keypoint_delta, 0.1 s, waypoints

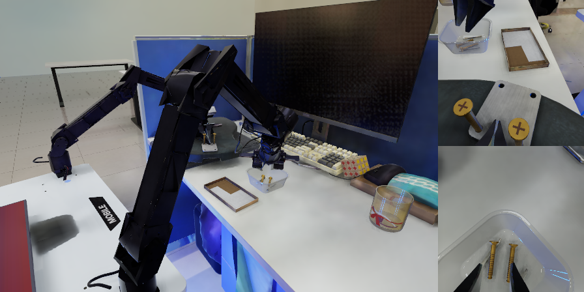R 150 383 713, 9 79 60, 99 2 -17, 21. L -38 360 873, 42 42 -80, -88 -1 -47, 0. Camera 444, 0 40 92, 100 0 0

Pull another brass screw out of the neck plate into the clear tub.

R478486514504502497503501496 L497514502489527511489528511
